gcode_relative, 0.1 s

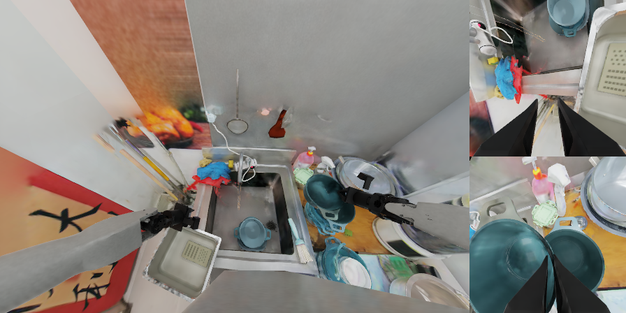R 413 -444 499, 60 3 -80, -24 -95 -22, 8. L 337 272 411, 35 -32 -88, -89 20 -42, 33. Base. Camera 161 57 1092, 62 0 -79, 1 -100 0

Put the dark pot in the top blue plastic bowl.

T1 G91 G1 X-11.5 Y-16.4 Z-3.2 A-0.5 B0.4 C-2.6 S0.0
T2 G91 G1 X-4.8 Y6.5 Z0.7 A-0.8 B0.7 C2.4 S33.7
